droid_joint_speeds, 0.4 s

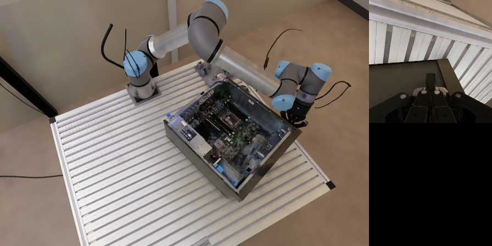R joints 127 -41 60 -111 -113 111, 623 503 86, 26 -29 -92, 94 29 17, 0. Camera 769 -145 997, -41 22 -89, 48 88 0

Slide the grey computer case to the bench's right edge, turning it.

[-0.02, -0.02, 0.04, -0.02, 0.00, -0.02, 1.00]
